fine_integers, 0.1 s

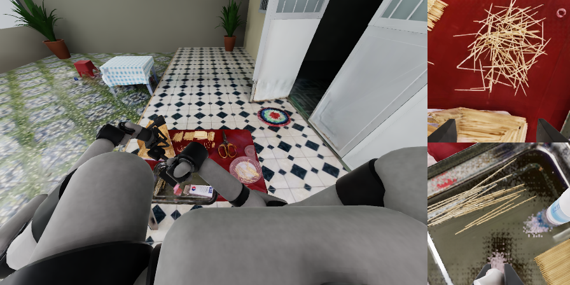R 346 233 101, 27 51 -82, 87 -49 -1, 7. L 521 286 106, 29 -60 -75, -90 -43 0, 44. Base. Camera 65 61 580, 69 -1 -72, -1 -100 0
34627,23302,10137,-23531,-13808,-7381,673,52069,28580,10624,22188,-14032,8492,4410,0,0,0

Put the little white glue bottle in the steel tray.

33264,24884,9007,-23250,-14055,-7343,190,52060,28581,10625,22189,-14027,8488,4459,0,0,7
